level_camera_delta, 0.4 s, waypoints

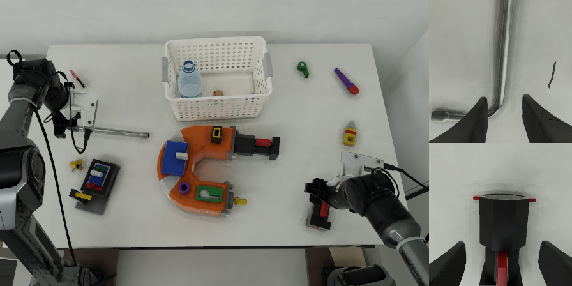R 273 777 189, 4 98 19, 97 1 -26, 61. L -356 804 395, -1 100 1, -3 1 -100, 29. Camera 856, 1 92 39, 100 -1 0

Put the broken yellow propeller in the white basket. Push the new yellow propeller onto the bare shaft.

R472459493513466501465 L497487479499436495501
